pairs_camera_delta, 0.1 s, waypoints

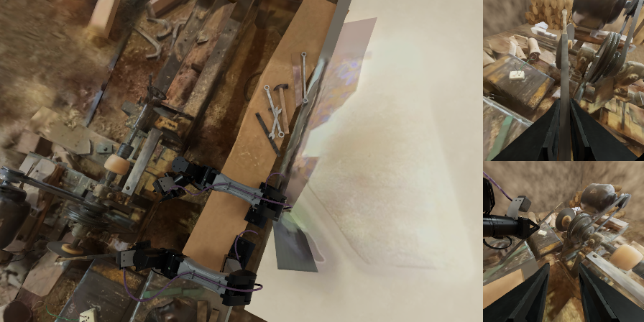R -317 132 1005, -83 54 16, -52 -84 16, 40. L -444 364 1022, -89 9 45, -4 -99 13, 13. Camera 1344, 0 -17 -99

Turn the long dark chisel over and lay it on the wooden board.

R: position x=+6 y=+0 z=+1 rotation rx=+0.0 ry=+0.8 rz=+0.0 grip=+1 | L: position x=+0 y=+0 z=+0 rotation rx=+0.5 ry=-0.3 rz=+0.1 grip=-13
